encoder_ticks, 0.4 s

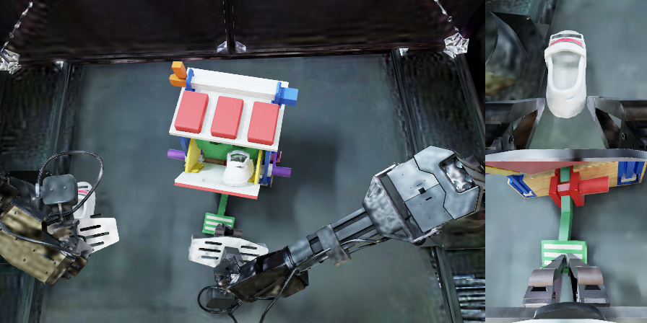R joints 20 39 -7 -45 65 -34, -45 32 23, 60 22 -77, -9 -94 -34, 0. L joints -33 -7 42 15 85 -140, -49 303 104, 48 25 -84, 22 -96 -16, 44. Camera -231 -17 837, 39 0 -92, -3 -100 -1
2280,2491,1972,1536,2793,1657,0,1675,1965,2524,2213,3010,460,44

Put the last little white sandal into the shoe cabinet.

2279,2496,1971,1539,2792,1655,0,1853,1683,2503,2126,2973,739,0
